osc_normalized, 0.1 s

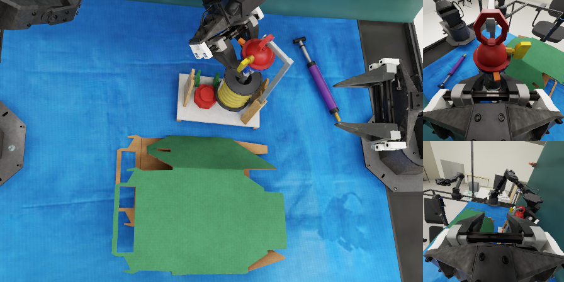R -2 -175 311, -1 100 -2, 99 1 17, 56. L 129 -50 180, -65 -55 -53, -65 76 -1, 29. Camera -249 189 892, 29 -22 -93, -5 -98 21

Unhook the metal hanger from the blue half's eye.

[0.000, 0.000, 0.000, 0.000, 0.000, 0.000, -1.00, 0.003, 0.000, 0.001, 0.000, 0.000, 0.000, 0.01]
